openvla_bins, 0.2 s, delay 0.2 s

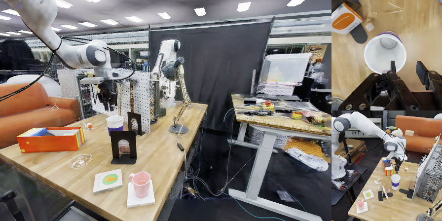R -320 -10 766, 4 96 27, -88 -10 46, 40. Camera 444, 3 -95 -31

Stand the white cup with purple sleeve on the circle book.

127 141 132 128 128 128 116
